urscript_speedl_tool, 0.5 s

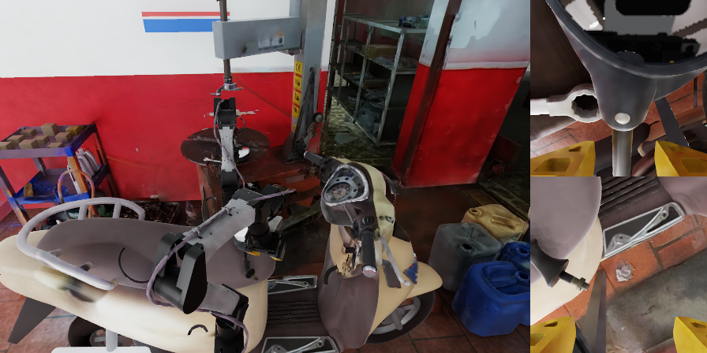R 7 672 628, 17 96 21, 93 -8 -36, 52. L -188 792 1394, 0 100 -2, 92 -1 -39, 31. Camera 817, 0 53 85, 100 0 0

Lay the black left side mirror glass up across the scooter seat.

speedl(in_tool([-0.002, 0.025, -0.015, 0.05, -0.03, 0.10]), a=5) # right
rq_move(112) # right
speedl(in_tool([-0.001, 0.000, 0.000, 0.00, 0.00, 0.00]), a=5) # left
rq_move(170) # left
